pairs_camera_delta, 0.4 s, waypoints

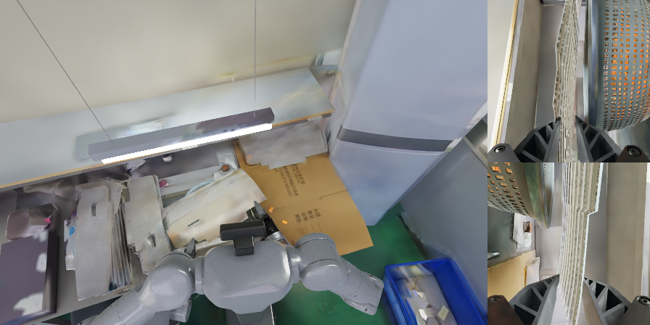R 50 178 1267, -43 -80 42, 2 -47 -88, 17. L -206 306 1177, 16 -87 48, -1 48 88, 13. Camera 1273, -3 -54 -84

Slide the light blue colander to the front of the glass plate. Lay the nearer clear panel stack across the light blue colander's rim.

R: position x=-1 y=+7 z=+7 rotation rx=-0.3 ry=+0.0 rz=-0.1 grip=-17 | L: position x=-1 y=+7 z=+8 rotation rx=-0.9 ry=-0.3 rz=-0.1 grip=-13
